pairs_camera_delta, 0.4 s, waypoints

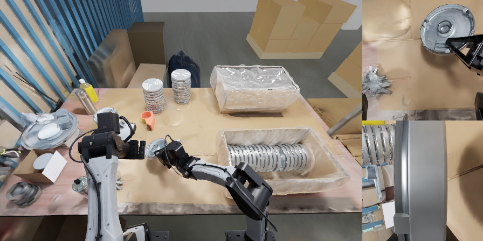R -124 173 798, -73 -6 68, 41 76 51, 20. L -202 120 615, 1 24 97, 100 2 -2, 98. Camera 838, 0 -66 -75

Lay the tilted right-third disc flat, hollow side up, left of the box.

R: position x=-18 y=+18 z=+32 rotation rx=-0.2 ry=-0.9 rz=+2.7 grip=-20 | L: position x=+0 y=+0 z=+0 grip=+1
